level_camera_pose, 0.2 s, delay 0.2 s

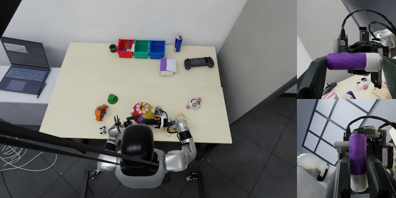R -45 878 328, -97 -25 -2, -23 84 49, 17. L -59 879 324, 90 -43 13, 37 55 -75, 59. Camera 1058, -2 88 47, 100 2 0
R489719332403475498477584549017 L485720331590457513537555425059

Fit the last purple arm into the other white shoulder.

R489719332403475498477584549029 L485720331590458513537555425018
